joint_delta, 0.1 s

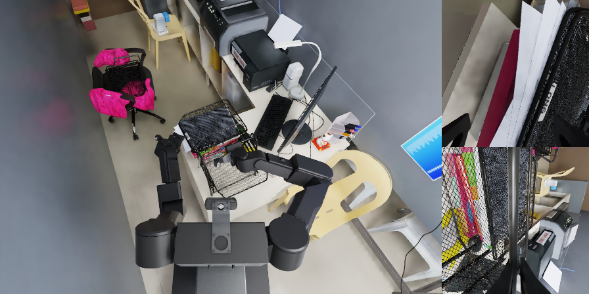R joints -63 32 66 -119 -17 34 69, 440 -34 305, 75 35 -55, 50 24 83, 6. L joints 31 -1 9 82 40 48 -72, 561 220 126, 59 -39 -70, 58 -39 71, 79. Camera -105 2 1251, 50 0 -87, 0 -100 0

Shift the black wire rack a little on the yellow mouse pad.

R492500496485486504501494 L500500500500500500500501
